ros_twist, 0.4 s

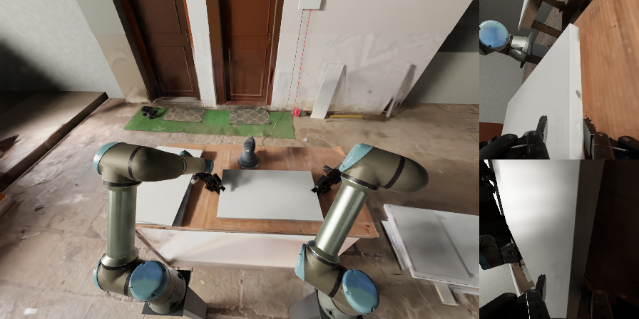R 488 -364 40, -49 76 -42, 1 -48 -88, 43. L 484 173 35, -50 -76 -40, -1 47 -88, 43. Camera -130 30 955, 69 4 -73, 4 -100 -1

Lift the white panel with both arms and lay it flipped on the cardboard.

right_twist: {linear: {x: 0.001, y: 0.003, z: -0.004}, angular: {x: 0.00, y: 0.00, z: 0.00}}
right_gripper: {position: 0.043}
left_twist: {linear: {x: -0.002, y: -0.013, z: 0.000}, angular: {x: 0.00, y: 0.00, z: 0.00}}
left_gripper: {position: 0.043}
